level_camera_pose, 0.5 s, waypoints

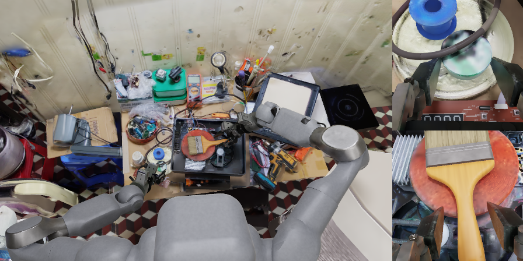R 106 1185 503, -64 77 -7, -12 0 99, 49. L -162 1291 406, 26 72 64, 93 -1 -37, 53. Camera 1322, 1 90 43, 100 -1 0
R527796376436577493488500599049 L459823352526572564593499463053

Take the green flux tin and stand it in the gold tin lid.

R525797376436577492487500599000 L459824351526570566593500463065
